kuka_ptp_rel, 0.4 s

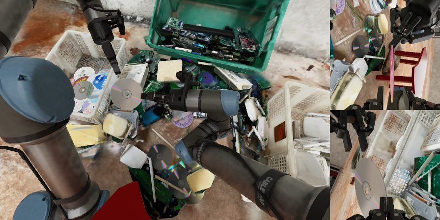R joints -40 -115 -115 26 122 52, 430 143 272, 12 93 -34, 39 -36 -85, 4. L joints -78 -123 -57 -149 71 78, 492 259 324, -72 -51 -47, -38 -27 88, 30. Camera 154 11 773, 42 8 -90, 19 -98 0

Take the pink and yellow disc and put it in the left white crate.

R: PTP_REL {A1 0.01, A2 0.02, A3 -0.01, A4 -0.11, A5 0.01, A6 -0.01}
R: GRIP(0.0)
L: PTP_REL {A1 -0.39, A2 0.98, A3 -2.33, A4 1.23, A5 -0.27, A6 0.34}
L: GRIP(29.7)
